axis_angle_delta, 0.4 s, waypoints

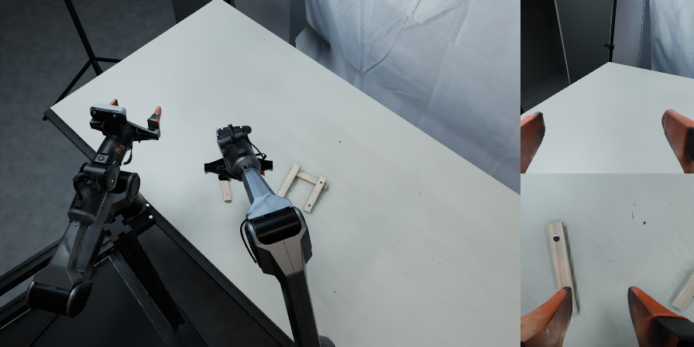R 245 136 73, 20 16 -97, 70 -71 2, 44. L 154 395 202, 84 52 -17, 52 -85 -1, 100. Camera -161 -305 1074, 38 35 -86, 68 -73 0

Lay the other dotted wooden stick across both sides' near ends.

right position: -3.3 3.0 -1.6; rotation: -0.04 0.18 0.98 10.2; gripper: 4.6
left position: 0.0 0.0 0.0; rotation: -0.52 -0.60 0.61 0.4; gripper: 10.0
